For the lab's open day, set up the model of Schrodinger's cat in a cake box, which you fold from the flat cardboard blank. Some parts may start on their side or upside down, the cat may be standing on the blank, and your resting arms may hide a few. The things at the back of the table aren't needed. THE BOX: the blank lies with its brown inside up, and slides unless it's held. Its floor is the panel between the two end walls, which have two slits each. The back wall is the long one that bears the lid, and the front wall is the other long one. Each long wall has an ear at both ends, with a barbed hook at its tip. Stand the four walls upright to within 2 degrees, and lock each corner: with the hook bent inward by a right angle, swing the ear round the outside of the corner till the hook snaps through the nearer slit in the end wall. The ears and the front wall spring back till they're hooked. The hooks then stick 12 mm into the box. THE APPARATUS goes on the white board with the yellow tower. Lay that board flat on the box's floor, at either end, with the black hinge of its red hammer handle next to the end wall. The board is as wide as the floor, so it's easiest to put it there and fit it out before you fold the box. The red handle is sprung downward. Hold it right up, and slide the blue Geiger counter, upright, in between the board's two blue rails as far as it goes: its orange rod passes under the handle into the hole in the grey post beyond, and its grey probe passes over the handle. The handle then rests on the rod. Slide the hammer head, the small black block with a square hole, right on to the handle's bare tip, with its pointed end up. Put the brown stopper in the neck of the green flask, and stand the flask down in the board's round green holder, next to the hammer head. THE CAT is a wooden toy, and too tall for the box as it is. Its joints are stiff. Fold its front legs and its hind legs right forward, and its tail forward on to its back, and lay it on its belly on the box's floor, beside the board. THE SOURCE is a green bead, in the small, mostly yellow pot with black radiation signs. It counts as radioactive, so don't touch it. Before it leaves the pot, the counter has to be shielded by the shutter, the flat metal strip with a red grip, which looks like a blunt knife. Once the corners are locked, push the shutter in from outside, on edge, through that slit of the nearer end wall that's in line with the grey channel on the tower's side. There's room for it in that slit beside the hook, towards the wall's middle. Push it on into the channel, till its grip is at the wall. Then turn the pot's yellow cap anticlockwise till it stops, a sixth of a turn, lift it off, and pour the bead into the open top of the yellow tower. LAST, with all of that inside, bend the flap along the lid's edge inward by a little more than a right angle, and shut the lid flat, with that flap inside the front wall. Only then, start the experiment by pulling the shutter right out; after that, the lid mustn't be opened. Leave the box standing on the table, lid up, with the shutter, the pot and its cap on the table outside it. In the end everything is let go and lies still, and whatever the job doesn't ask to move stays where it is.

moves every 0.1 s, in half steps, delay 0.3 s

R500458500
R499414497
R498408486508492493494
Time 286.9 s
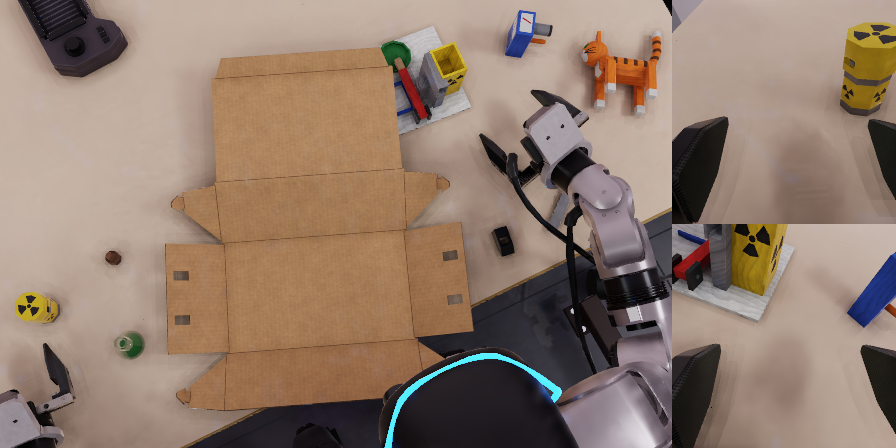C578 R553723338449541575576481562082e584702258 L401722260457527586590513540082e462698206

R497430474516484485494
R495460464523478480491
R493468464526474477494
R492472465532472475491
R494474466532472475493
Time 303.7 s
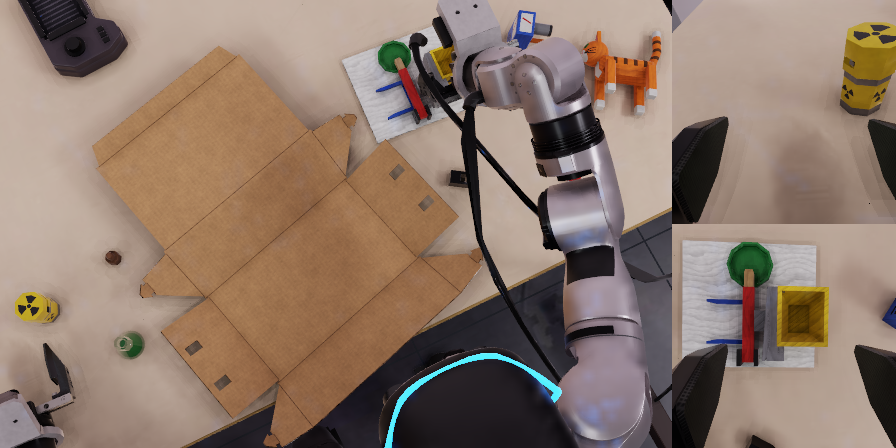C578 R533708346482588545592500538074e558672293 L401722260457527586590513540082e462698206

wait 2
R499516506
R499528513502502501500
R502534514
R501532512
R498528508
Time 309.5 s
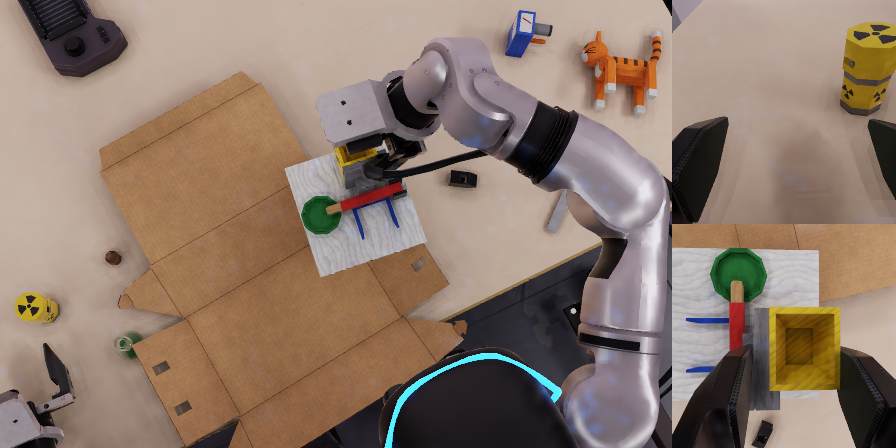C578 R503693313456588483466502594044e558654293 L401722260457527586590513540082e462698206

R477534478500468504490
R483530485499476506490
R486516491499484506490
R488510497501490507490e494500499
R491510500500496504490e496496500
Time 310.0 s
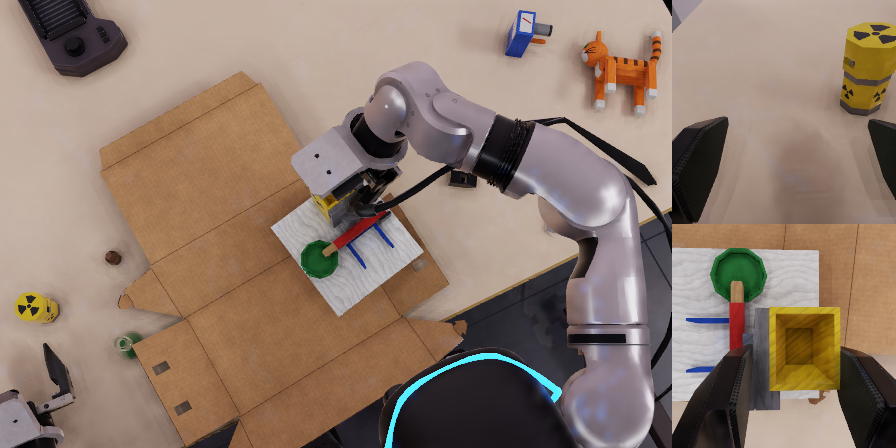C578 R498703305464588469439503579044e553660293 L401722260457527586590513540082e462698206

R491508500
R491504500497502505490
R491502500499502506490
R492502498497500505490
R491504500499500506490
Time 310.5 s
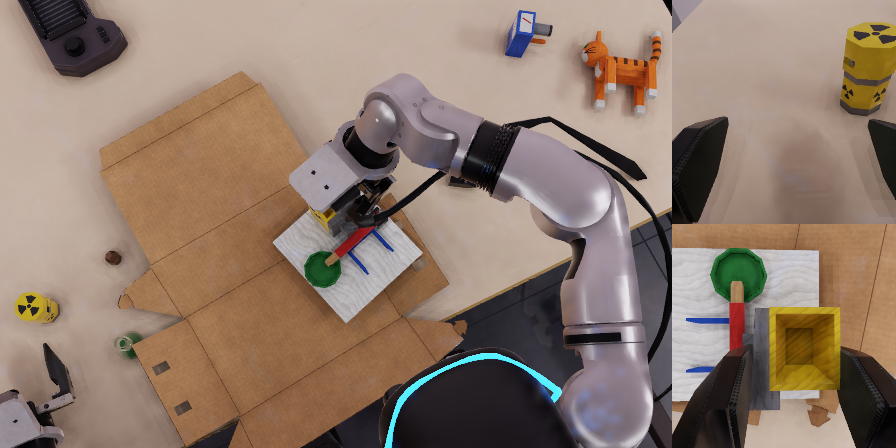C578 R498709304467589467434502575044e551662293 L401722260457527586590513540082e462698206

R491502500499500506490
R494498504
R494494504
R494492504
R495492502
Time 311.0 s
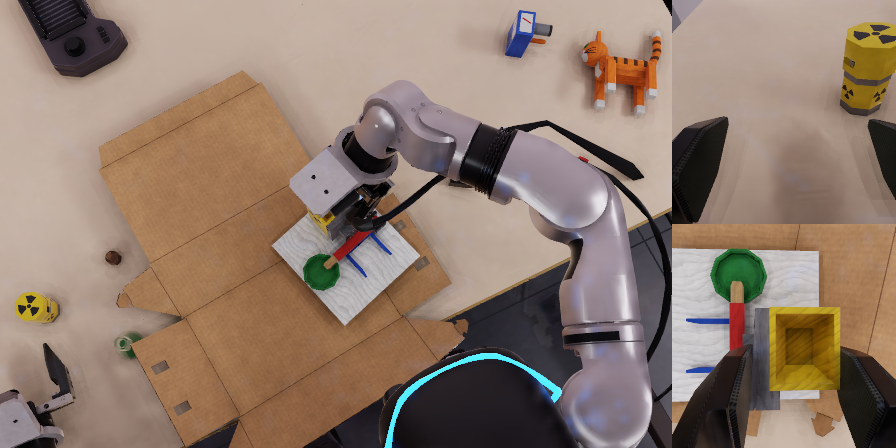C578 R497712303466588467433502574044e551663293 L401722260457527586590513540082e462698206

R495492502
R494492504
R494492504
R495492502
R496494500
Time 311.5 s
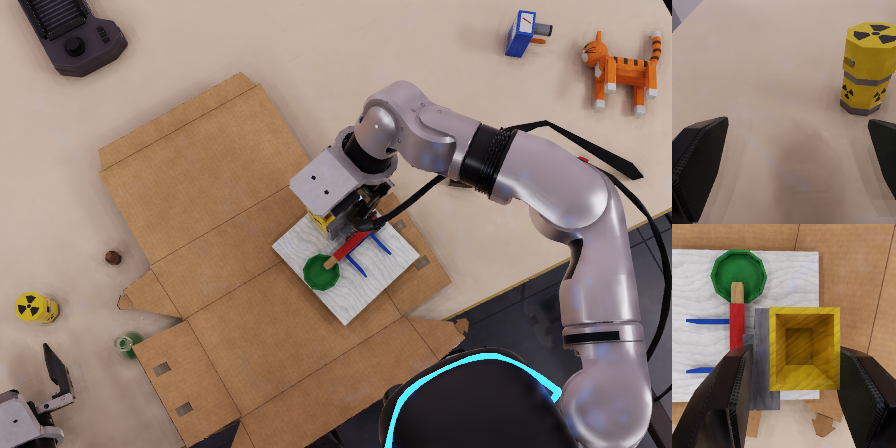C578 R497712303466588467433502574044e551663293 L401722260457527586590513540082e462698206

R498496499
hold
hold
hold
R493498477497510501490
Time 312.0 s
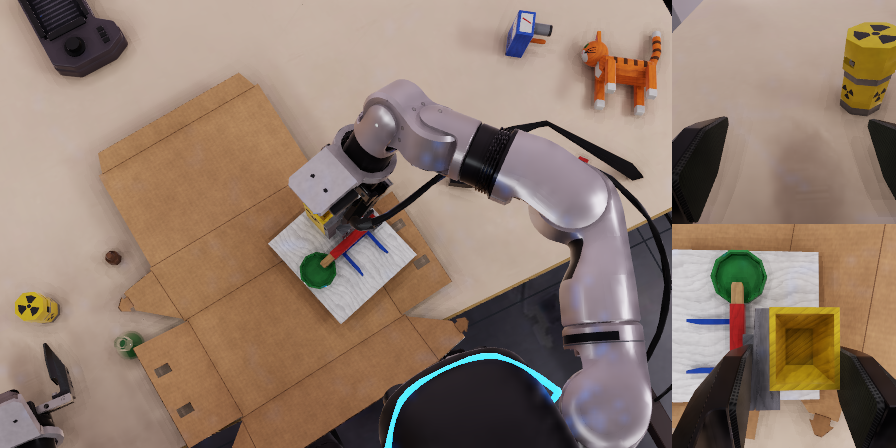C578 R496711304464587468434500575044e551663293 L401722260457527586590513540082e462698206

R487498452496518500490
R485498433496522500490
R486498431496524498490
R491504449498520499490
R495512464498514499490
R498522486500506500490
R498526495
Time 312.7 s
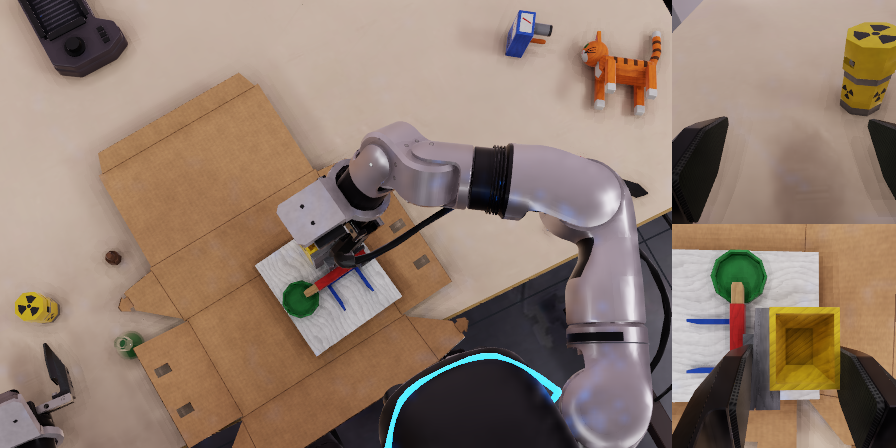C578 R493711293460587471445502583044e554663294 L401722260457527586590513540082e462698206

R504518506500494500490
R513508519502488501490
R516504532502488501490
R518502537502488501490
R515504538503490499490
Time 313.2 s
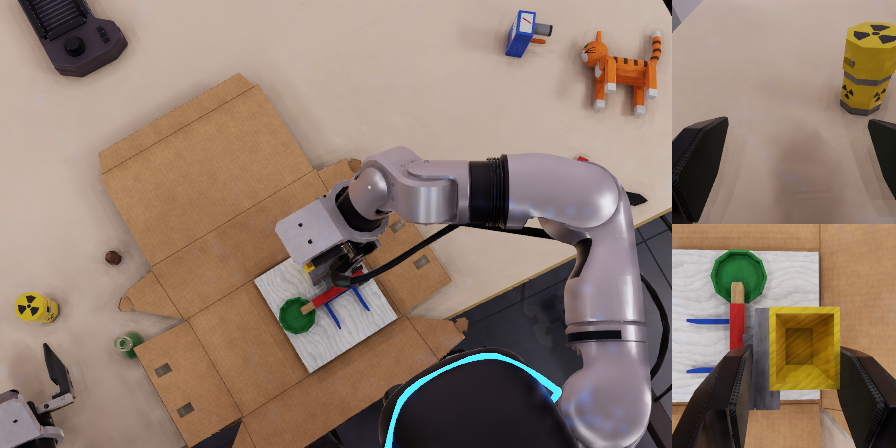C578 R493715290459586470447504585044e554665294 L401722260457527586590513540082e462698206

R514504540504490500490
R511504527503494499490
R509504524503494499490
R507506519501492498490
R505506522503492499490
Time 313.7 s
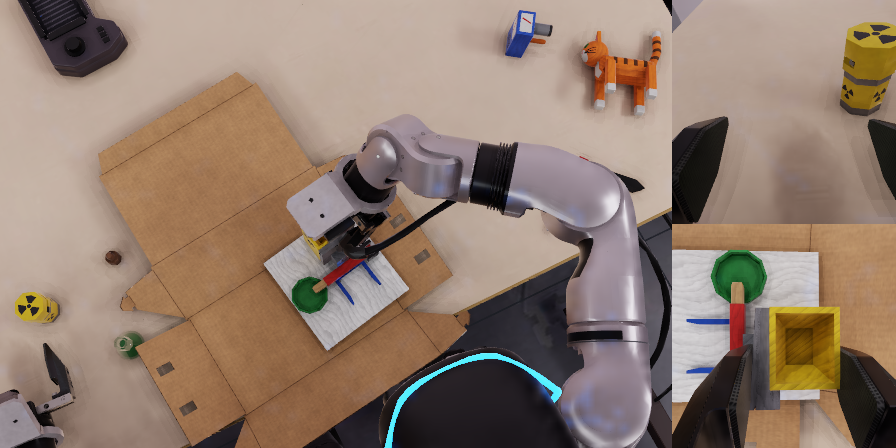C578 R496715297460586468441503581044e554665294 L401722260457527586590513540082e462698206

R506506516
R507506514
R507506514502496496490
R505508518
R506508520502496496490
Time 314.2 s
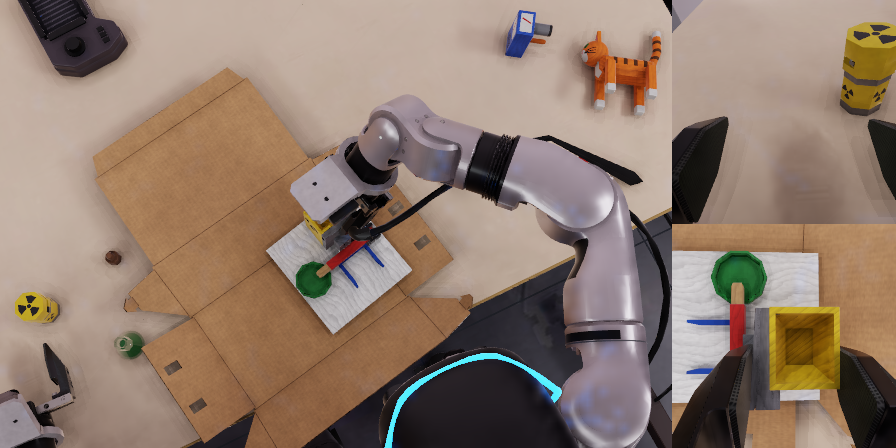C578 R496714301461586467438502578044e553665294 L401722260457527586590513540082e462698206

R505508518
R506508511
R506508505
R507508503
R505508503
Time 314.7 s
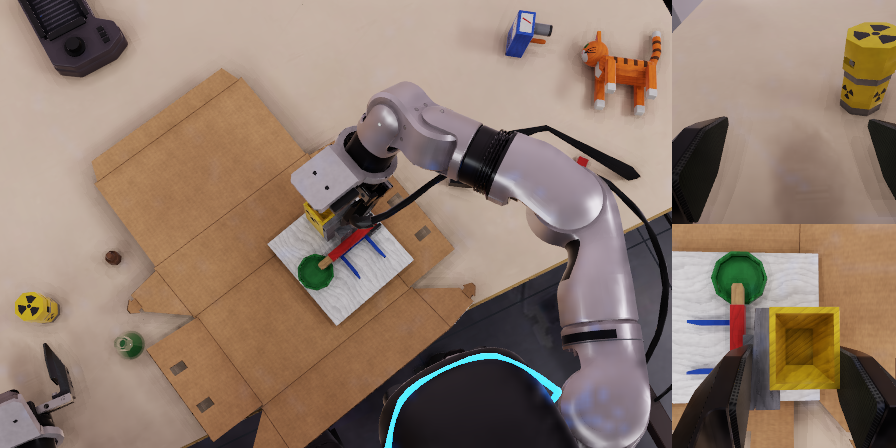C578 R496714304462586465436502577044e551666293 L401722260457527586590513540082e462698206

R505508503
R505506503
R505506503
R505506503
R504506502
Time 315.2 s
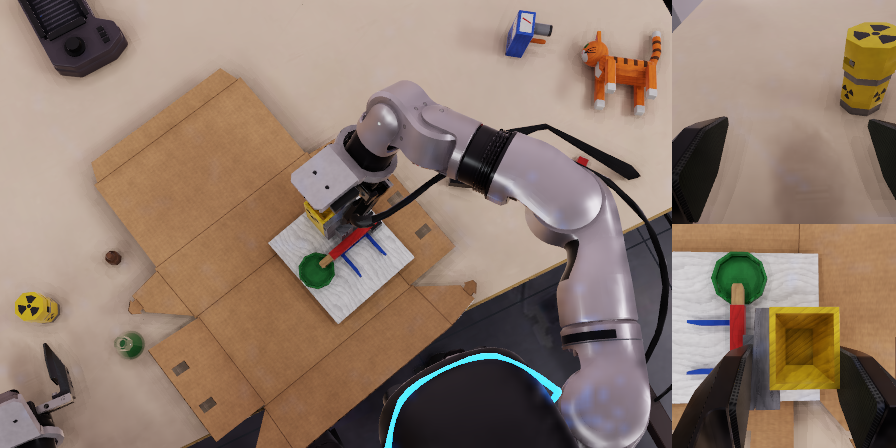C578 R496714304462586466435502576044e551666293 L401722260457527586590513540082e462698206

R504506502
R504500502 L500470500
R502494501 L502440501
R502490501 L502422501
R500482500499500502490 L515438500496510500500
R496474498 L529460494487522500500
R496476498 L543482489479530501500
R494480499 L548494487478532501500
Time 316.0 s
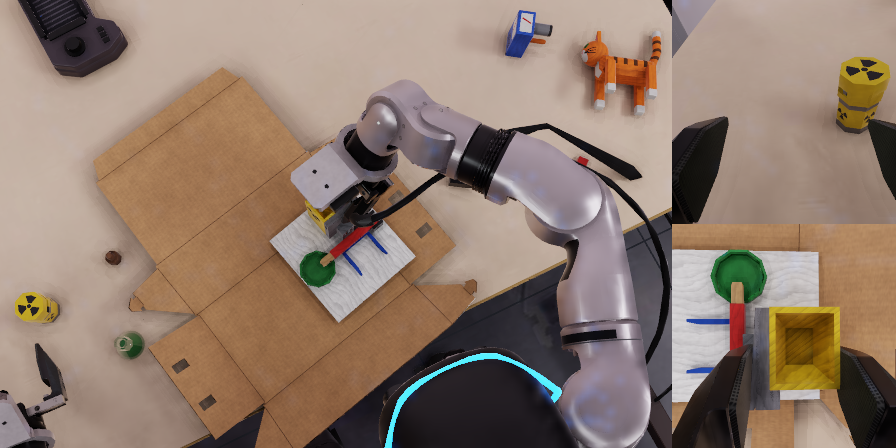C578 R497714305463587467436503577044e551666293 L402714260458529586591514539082e462696201

R494484499 L550500488478534501493
R494484499 L550500488477534502493
R493484497497498505490 L551500486477534502494
R493484497 L551502484477534502500
R494486499 L550502483477534502500
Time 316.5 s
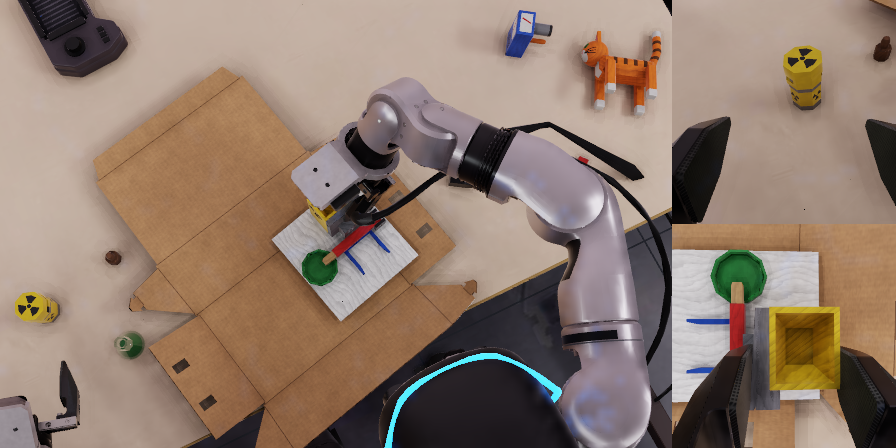C578 R497714305464587467436503577044e551665293 L412712257479543587597519514078e461690194

R496490500 L548502483476534504500
R497494501 L548502483474534503495
L548504483474534503495
L548504483474534503495
L547504480474534503500
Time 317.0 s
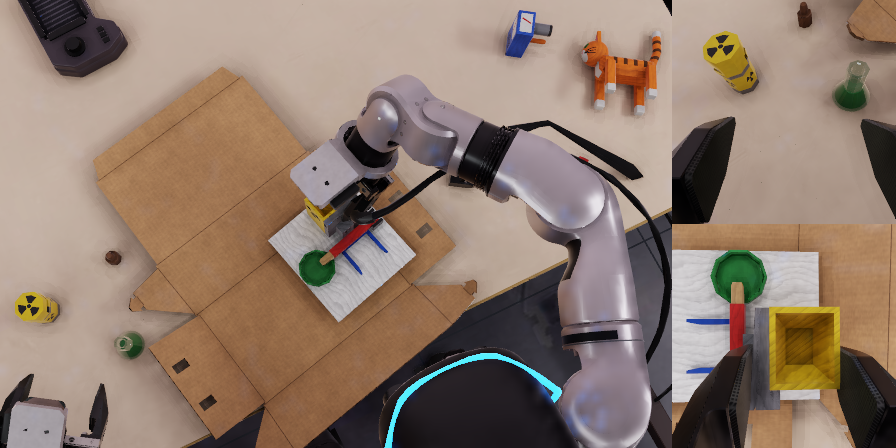C578 R497712305463586466435502576044e551664293 L424713254501560580597520484073e460684190

L547504480476534504500
L547504480477532502500
L546504482477532502500
L546504482474532503500
L545506479474532503500
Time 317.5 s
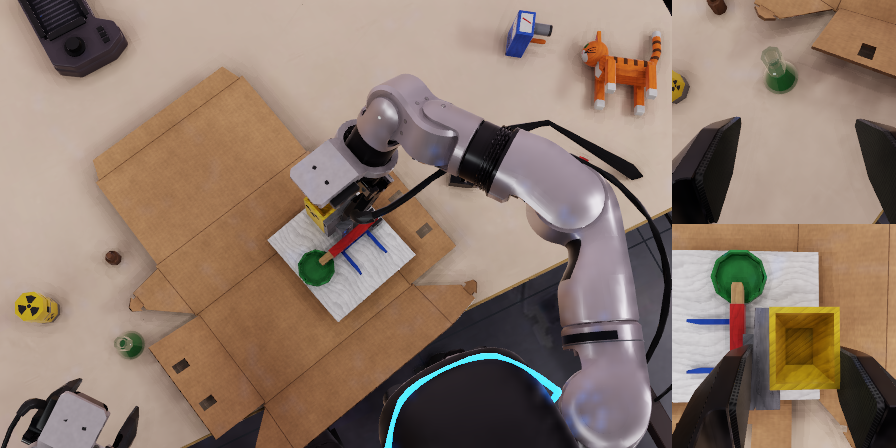C578 R496711305462586466435502576044e551664293 L435714250521574564588515454067e459678189

L545506479474532503500
L542508480474532503500
L542512482474530503500
L530530492484518501500
L519546502493506501500
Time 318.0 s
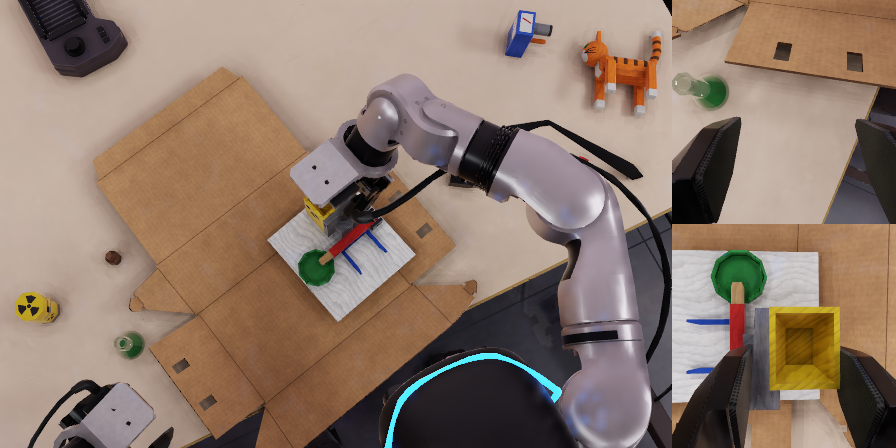C578 R496711305462586466436502576044e551664293 L447715246534585541572505430067e457673190

L515542511e495500511
L516532514e495498511
R504502502 L519516520500494500500
R505502503 L519506526501492498500
R507502503e502492501 L518502524500492500500
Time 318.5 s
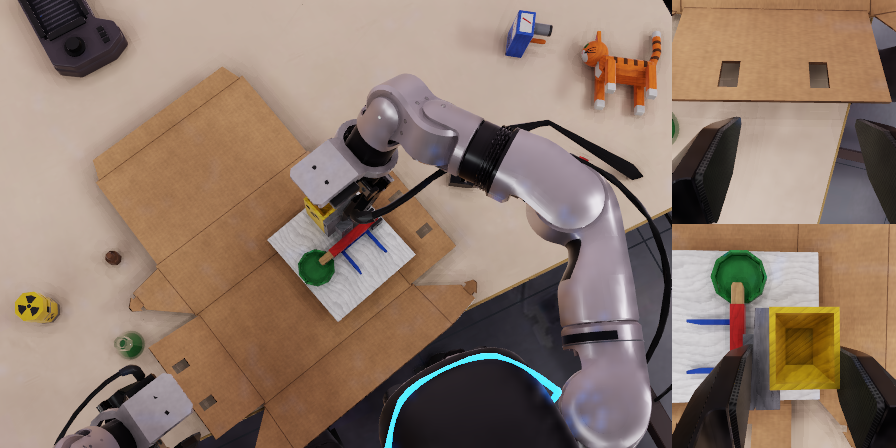C578 R496711305462586466436502576044e551664293 L454722246537588528562499422067e455671192

R509502504e502492501 L512502521500494500500
R511506505 L509502518500494500500
R506506505 L503500512
R506504505500500500490 L503500508
R506506505 L501498512
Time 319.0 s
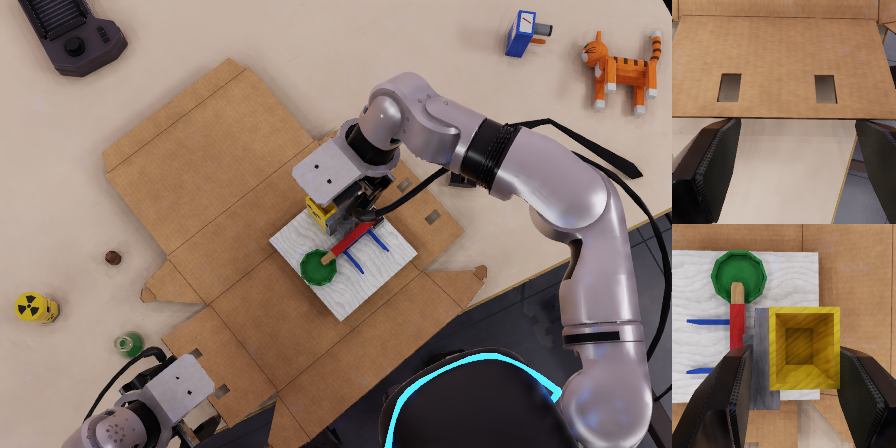C578 R497711305462586465435502576044e551663293 L459724251537588530564499423067e454671195

R507506503 L502498514501494503500
R509506504 L504500515499494502500
R510506502 L501500512
R507508503 L499500506
R507508503 L495500502
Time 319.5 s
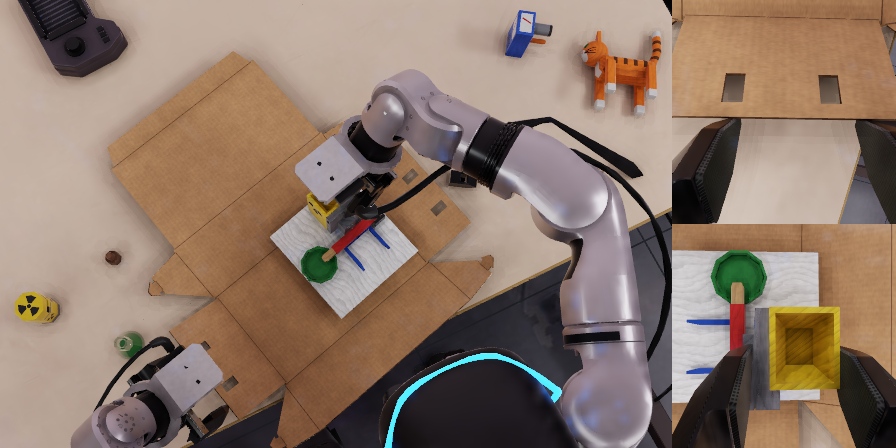C578 R497711305462586465435501576044e551663293 L461724254537588530565499424067e453671197

R506508501 L494498504
R505508498 L492498503
R504506500 L492498503
R504504502 L492498503
L495498502
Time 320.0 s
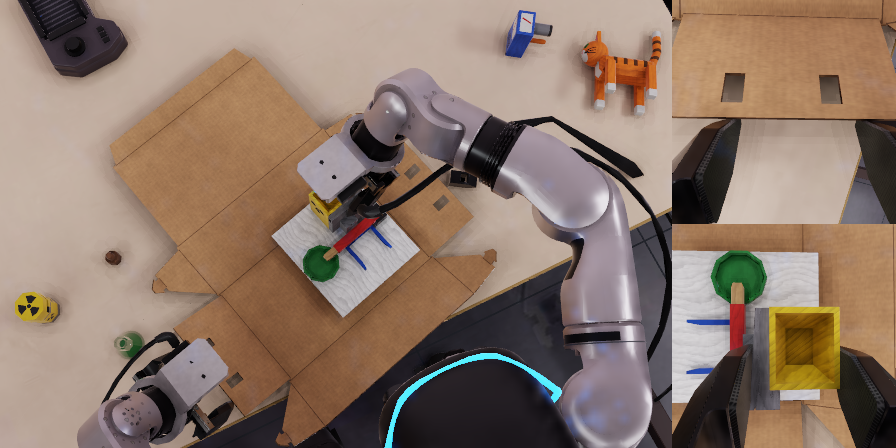C578 R498711306462586465435502576044e552663293 L462724254537588529566498425067e452672198

hold
hold
hold
hold
hold
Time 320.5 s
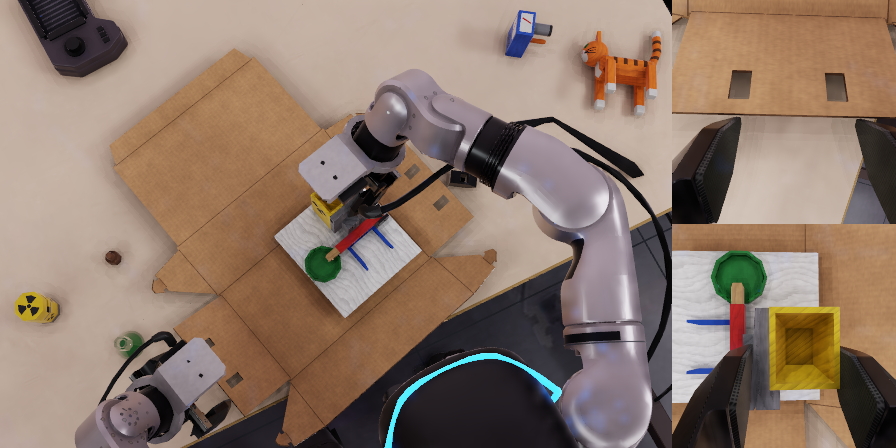C578 R498712306462586465435502576044e552664294 L461724255536588530566499425067e452672198

hold
R504506495
R508510493
R509512491
R507512490501498498490
R503508493
R502510496
R500512500
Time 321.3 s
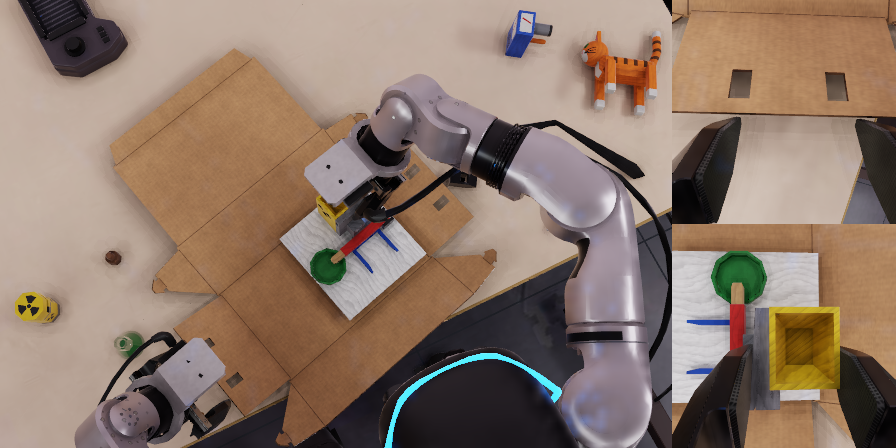C578 R500713305462586465435502576044e554664294 L461724255536588530567499425067e452672198

R500512500
R497508496
R495502497
R495502497499498502514
R495502496499498502514
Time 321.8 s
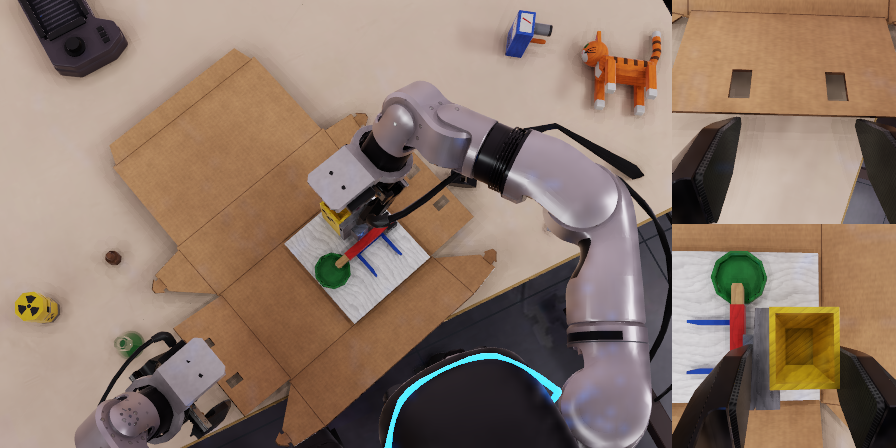C578 R501716304464586465435503576044e554665294 L461724255536588530567499425067e452672198

R495500496499498502512
R496502494
R497502496
hold
hold
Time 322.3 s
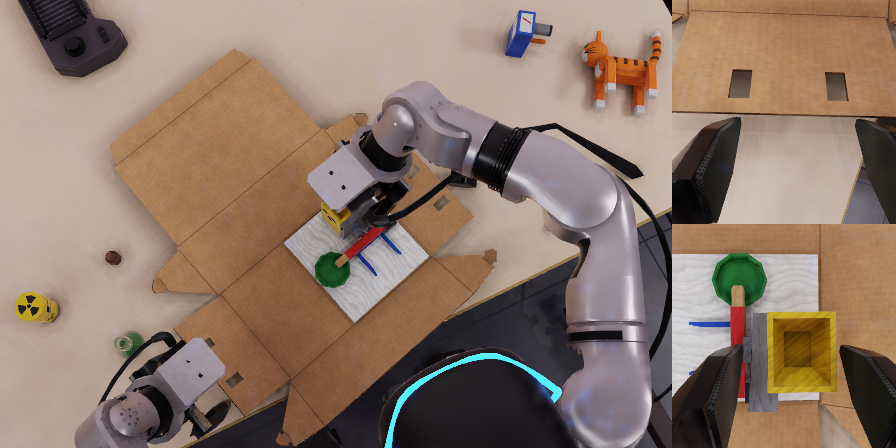C578 R501716305463586466435502576057e554665294 L461724255536588530567499425067e452672198

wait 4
R510470507
R517442515
R532444522500512500500
R543464527500528500500
R550484525500540500500
R549492523500544500500
R551498524500544500500
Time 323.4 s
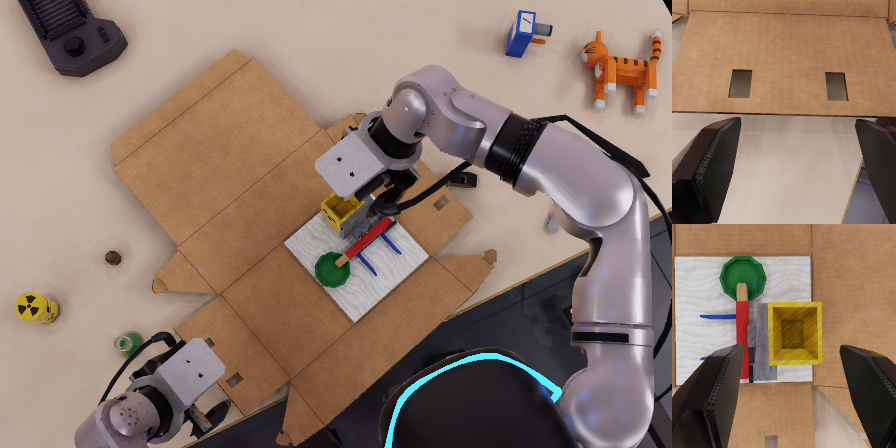C578 R504709307461586467438502578057e558661293 L461724255536588530567499425067e452672198

R553502525498546499500
R553502525500546500495
R554502525500548500495
R553500525500546500500
R552500526500546500500
